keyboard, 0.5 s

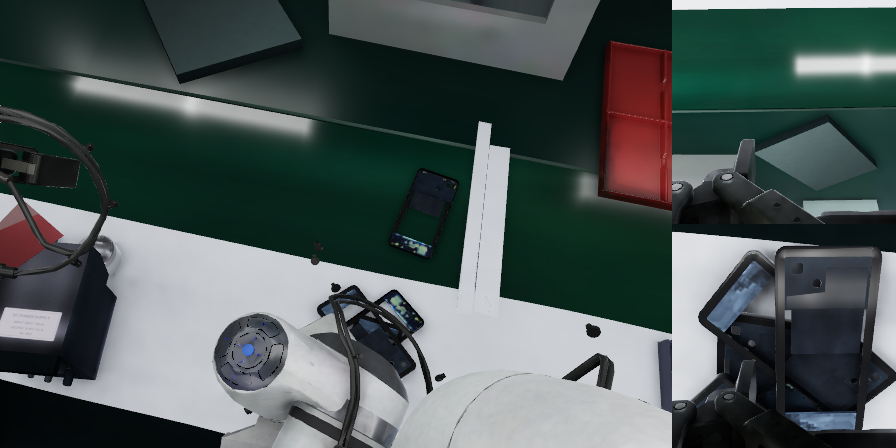R -32 863 173, 13 99 7, -97 11 19, 88. L -312 544 353, 12 87 48, -97 0 24, 88. Camera 947, 0 89 46, 100 0 0

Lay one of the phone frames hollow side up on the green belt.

R> d5 f39 w3 i1 l1
